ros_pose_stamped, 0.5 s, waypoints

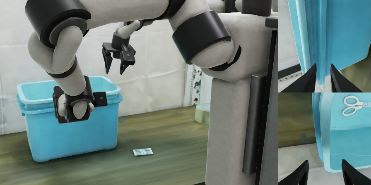R 528 19 260, 28 7 -96, 22 97 13, 49. L 434 256 199, 88 -19 -43, -42 9 -90, 21. Camera -472 627 539, 78 -56 -29, -58 -81 0
right_pose: {position: {x: 0.5282, y: 0.0192, z: 0.2596}, orientation: {x: 0.118, y: 0.982, z: 0.052, w: 0.137}}
right_gripper: {position: 0.0487}
left_pose: {position: {x: 0.4340, y: 0.2555, z: 0.1991}, orientation: {x: -0.531, y: 0.657, z: -0.416, w: 0.336}}
left_gripper: {position: 0.0207}

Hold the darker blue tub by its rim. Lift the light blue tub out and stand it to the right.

right_pose: {position: {x: 0.5441, y: 0.0260, z: 0.2072}, orientation: {x: 0.113, y: 0.983, z: 0.052, w: 0.137}}
right_gripper: {position: 0.0497}
left_pose: {position: {x: 0.4629, y: 0.2443, z: 0.1772}, orientation: {x: -0.529, y: 0.656, z: -0.418, w: 0.339}}
left_gripper: {position: 0.0220}
